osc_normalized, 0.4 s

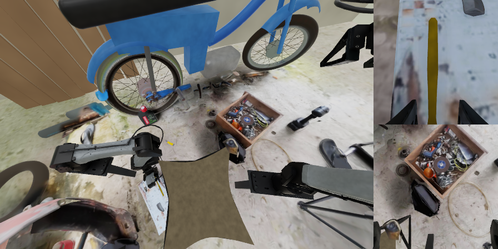R 272 -450 751, 48 -1 -88, -3 -100 0, 98. L -38 177 81, -57 -43 -70, -62 78 2, 37. Camera -43 -76 937, 49 9 -87, 10 -99 -5

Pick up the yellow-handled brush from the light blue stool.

[-0.011, 0.187, -0.189, 0.025, -0.031, 0.168, -0.90, 0.002, 0.001, 0.001, -0.005, 0.000, -0.001, 0.64]
